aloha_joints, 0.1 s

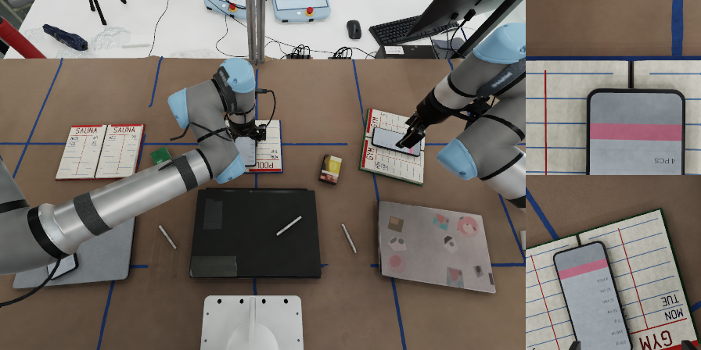R joints 59 -72 94 -84 126 -197, 566 -450 113, 1 0 -100, -85 53 0, 87. L joints -38 -152 -52 -105 -115 -62, 589 35 21, 0 -1 -100, 0 -100 1, 76. Camera 226 -17 691, 35 -1 -94, -1 -100 1
[-0.668, -2.656, -0.916, -1.829, -2.010, -1.085, 0.87, 1.023, -1.259, 1.634, -1.471, 2.203, -3.438, 0.99]

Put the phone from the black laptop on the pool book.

[-0.668, -2.657, -0.910, -1.832, -2.010, -1.082, 0.42, 1.023, -1.259, 1.634, -1.471, 2.203, -3.438, 1.00]
